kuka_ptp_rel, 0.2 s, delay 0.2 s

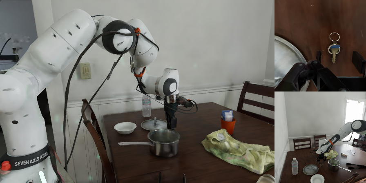R joints -27 48 24 -95 -24 139 -133, 676 -75 35, 2 1 -100, -63 -78 -2, 56. Camera -115 -615 476, 69 69 -22, 70 -71 -4

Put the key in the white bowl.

PTP_REL {A1 0.13, A2 0.53, A3 -0.08, A4 0.47, A5 0.08, A6 -0.86, A7 -0.28}
GRIP(56.1)
